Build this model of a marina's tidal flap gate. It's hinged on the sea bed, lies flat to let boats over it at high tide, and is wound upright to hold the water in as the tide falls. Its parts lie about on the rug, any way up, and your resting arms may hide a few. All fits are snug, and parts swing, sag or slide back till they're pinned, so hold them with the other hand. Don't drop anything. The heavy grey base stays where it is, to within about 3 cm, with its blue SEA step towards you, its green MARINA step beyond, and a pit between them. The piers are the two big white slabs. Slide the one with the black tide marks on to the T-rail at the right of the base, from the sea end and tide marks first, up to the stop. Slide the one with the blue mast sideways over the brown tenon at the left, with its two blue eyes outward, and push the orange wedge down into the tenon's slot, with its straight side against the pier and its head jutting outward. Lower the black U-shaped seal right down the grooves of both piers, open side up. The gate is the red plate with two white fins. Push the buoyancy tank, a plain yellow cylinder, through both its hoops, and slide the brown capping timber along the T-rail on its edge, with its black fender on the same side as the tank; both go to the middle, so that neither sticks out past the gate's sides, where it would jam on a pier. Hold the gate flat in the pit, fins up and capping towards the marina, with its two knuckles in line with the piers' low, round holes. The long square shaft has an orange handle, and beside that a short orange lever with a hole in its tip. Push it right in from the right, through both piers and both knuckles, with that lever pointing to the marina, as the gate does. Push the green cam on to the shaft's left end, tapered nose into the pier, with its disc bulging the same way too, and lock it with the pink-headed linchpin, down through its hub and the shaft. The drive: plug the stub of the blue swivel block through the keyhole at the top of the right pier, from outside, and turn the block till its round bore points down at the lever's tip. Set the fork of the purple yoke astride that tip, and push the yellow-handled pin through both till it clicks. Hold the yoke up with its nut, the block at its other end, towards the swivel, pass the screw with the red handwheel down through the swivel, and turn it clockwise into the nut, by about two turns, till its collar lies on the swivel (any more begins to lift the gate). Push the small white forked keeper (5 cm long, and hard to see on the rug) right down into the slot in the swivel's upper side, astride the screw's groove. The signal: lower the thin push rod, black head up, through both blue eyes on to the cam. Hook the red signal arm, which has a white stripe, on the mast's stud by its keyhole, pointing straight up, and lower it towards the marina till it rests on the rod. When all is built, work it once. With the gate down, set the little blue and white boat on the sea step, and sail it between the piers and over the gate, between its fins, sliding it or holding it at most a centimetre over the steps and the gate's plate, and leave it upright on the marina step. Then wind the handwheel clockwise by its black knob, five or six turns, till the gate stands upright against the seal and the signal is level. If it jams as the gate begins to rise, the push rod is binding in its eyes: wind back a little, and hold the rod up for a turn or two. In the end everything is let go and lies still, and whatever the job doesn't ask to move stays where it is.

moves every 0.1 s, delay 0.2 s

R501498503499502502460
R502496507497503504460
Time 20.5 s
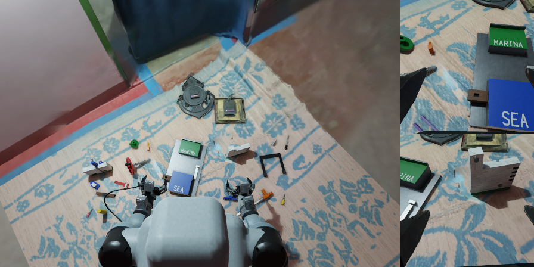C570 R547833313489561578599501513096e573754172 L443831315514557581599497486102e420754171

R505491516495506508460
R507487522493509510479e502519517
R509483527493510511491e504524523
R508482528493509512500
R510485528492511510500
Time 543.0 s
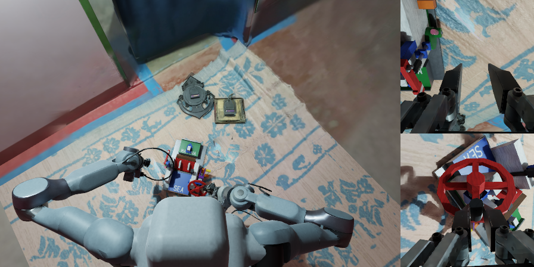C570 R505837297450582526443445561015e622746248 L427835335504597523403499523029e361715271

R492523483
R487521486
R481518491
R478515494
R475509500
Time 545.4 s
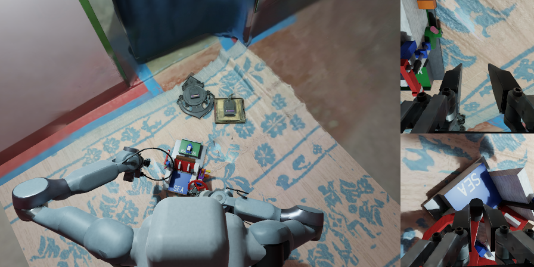C570 R483846295451584524442448562015e606765254 L427835335504597523403499523029e361715271

R506477519
R514480515
R518482512
R523486507
R525489504
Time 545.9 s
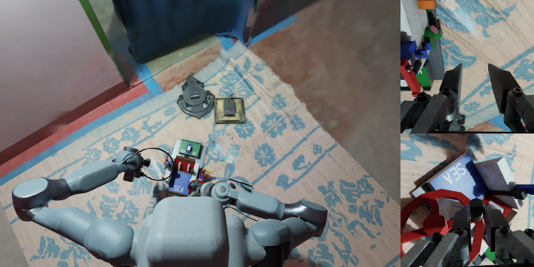C570 R487835303450583525442447562015e610760256 L427835335504597523403499523029e361715271

R526494499
R526499495
R525505490
R523509487
R519514484
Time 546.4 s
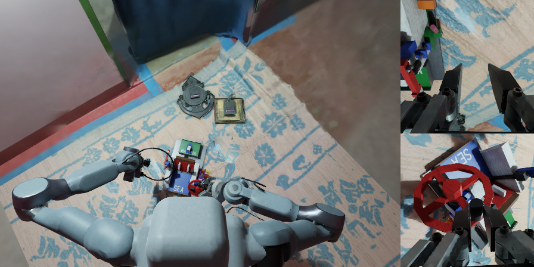C570 R500833302450583525442446562015e618750251 L427835335504597523403499523029e361715271

R515518481
R508522479
R503524478
R495524481
R489522484
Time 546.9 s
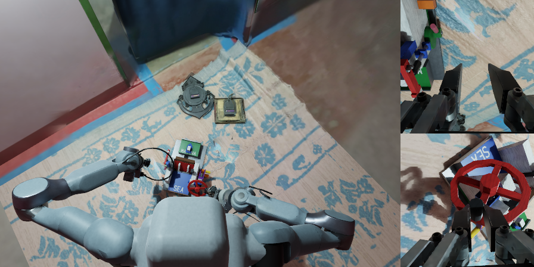C570 R505842293450583525442447562015e621748246 L427835335504597523403499523029e361715271

R482519488
R478517491
R475512496
R474508500499500501490
R473502505
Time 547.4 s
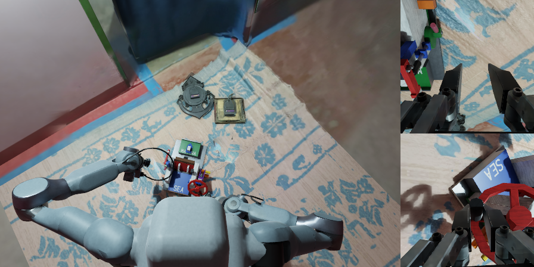C570 R497850288451583525442447562015e615755246 L427835335504597523403499523029e361715271

R474499510
R477493513
R480489516
R486485518
R489481521
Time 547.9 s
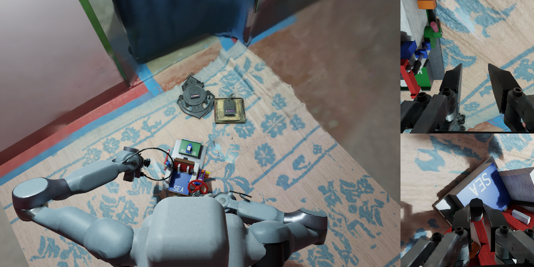C570 R485848293450583524443448563015e608764251 L427835335504597523403499523029e361715271

R496479521
R501477521
R510479518500500500490
R515480515
R520483512
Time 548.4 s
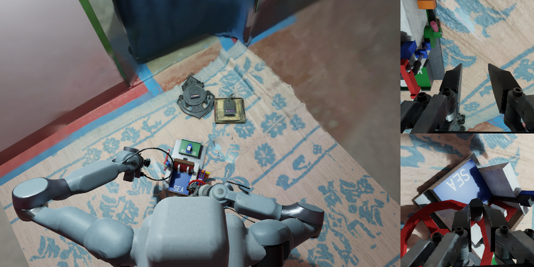C570 R484838302450583524443448563015e607763255 L427835335504597523403499523029e361715271

R523486508
R526491502500500500490
R527495499
R526501493
R525505490499500500490
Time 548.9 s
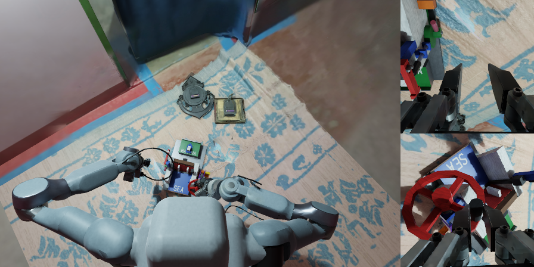C570 R497833304450583523443448563015e616753253 L427835335504597523403499523029e361715271

R521510486
R517514484
R511518481
R507522478
R500523479
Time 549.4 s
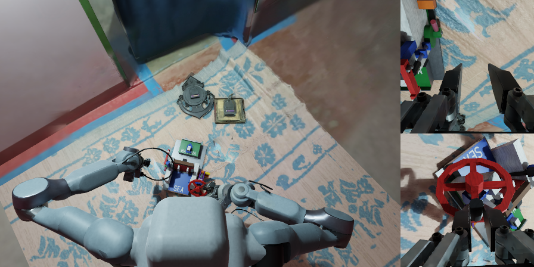C570 R505838297449583523443448563015e621747247 L427835335504597523403499523029e361715271

R494523480498500500490
R486520485
R482518488
R477514492
R475511496499500501490
